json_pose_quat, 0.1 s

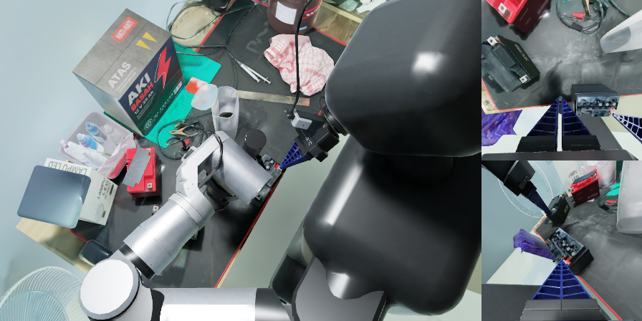R 168 -54 95, 37 81 -46, 65 -57 -50, 0. L 253 82 123, 14 -1 -99, -12 -99 0, 8. Camera 132 225 1010, 14 -25 -96, -86 -51 1
{"right": {"position": [0.168, -0.054, 0.095], "rotation": [0.400, -0.821, -0.230, -0.336], "gripper": 0.000}, "left": {"position": [0.253, 0.082, 0.123], "rotation": [0.003, 0.996, -0.062, 0.068], "gripper": 0.008}}

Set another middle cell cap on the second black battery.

{"right": {"position": [0.167, -0.056, 0.091], "rotation": [0.398, -0.824, -0.229, -0.331]}, "left": {"position": [0.271, 0.109, 0.123], "rotation": [0.004, 0.996, -0.059, 0.068], "gripper": 0.002}}
